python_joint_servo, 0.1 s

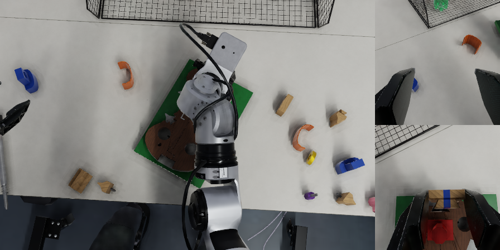R joints -77 13 -19 43 28 51 -55, 438 -38 88, 65 -16 -74, -29 -95 -5, 33. L joints 34 78 49 -10 -70 34 -31, 279 308 172, 81 -29 -50, -34 -94 -1, 59. Camera 144 -33 823, 22 5 -97, 21 -98 0
right.servo_j([-1.339, 0.226, -0.339, 0.752, 0.487, 0.884, -0.959])
right.gripper.move(0.033)
left.servo_j([0.589, 1.361, 0.856, -0.168, -1.219, 0.592, -0.535])
left.gripper.move(0.059)

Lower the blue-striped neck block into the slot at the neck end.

right.servo_j([-1.367, 0.257, -0.322, 0.782, 0.464, 0.853, -0.993])
right.gripper.move(0.022)
left.gripper.move(0.060)
